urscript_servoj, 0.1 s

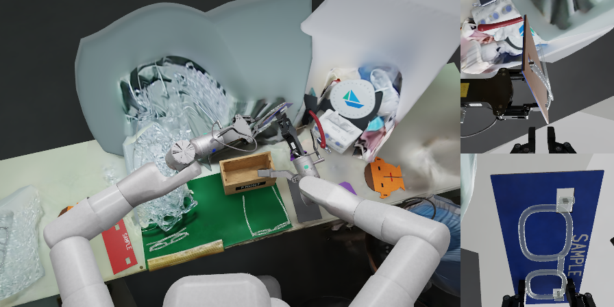R joints 77 49 -118 -86 -17 45 -49, 604 -200 283, 87 35 34, -47 44 76, 46. L joints -80 28 81 -85 121 -15 10, 562 -116 322, 48 -84 -26, 86 39 32, 14. Camera 73 -12 1133, 44 -2 -90, -6 -100 -1
servoj([1.3485, 0.8531, -2.0617, -1.5079, -0.3012, 0.7898, -0.8466]) # right
rq_move(89) # right
servoj([-1.3908, 0.4896, 1.4159, -1.4883, 2.1126, -0.2702, 0.1663]) # left
rq_move(204) # left

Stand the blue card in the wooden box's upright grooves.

rq_move(253) # right
servoj([-1.3774, 0.4745, 1.4123, -1.4765, 2.1047, -0.2649, 0.1516]) # left
rq_move(201) # left
